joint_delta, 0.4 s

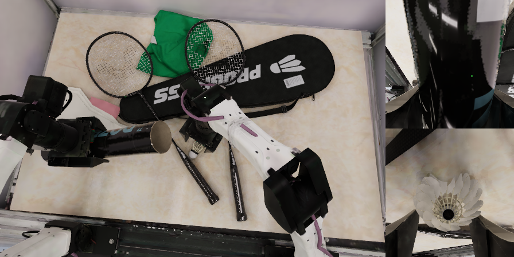R joints 41 133 108 -65 -1 67, 302 8 32, -3 2 -100, -44 -90 -1, 62. L joints -1 80 70 -78 9 -96, 238 243 168, 1 -15 -99, 100 9 -1, 62. Camera 149 3 776, 25 3 -97, 10 -99 -1

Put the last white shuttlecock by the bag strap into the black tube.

R499509482518500488499 L500500500500500500459
